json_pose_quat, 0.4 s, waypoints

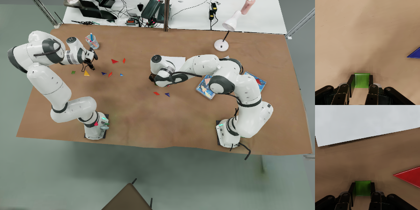R 365 60 13, 0 0 -100, -20 -98 0, 28. L 493 663 13, 0 0 -100, -80 -60 0, 28. Camera -209 18 1172, 31 2 -95, 6 -100 0
{"right": {"position": [0.365, 0.060, 0.013], "rotation": [0.000, 0.995, -0.100, -0.002], "gripper": 0.028}, "left": {"position": [0.493, 0.663, 0.013], "rotation": [0.001, 0.895, -0.446, 0.001], "gripper": 0.028}}

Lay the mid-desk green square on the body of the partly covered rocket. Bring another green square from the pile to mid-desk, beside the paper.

{"right": {"position": [0.365, 0.052, 0.047], "gripper": 0.000}, "left": {"position": [0.491, 0.659, 0.044], "rotation": [0.000, 0.895, -0.446, 0.002], "gripper": 0.000}}
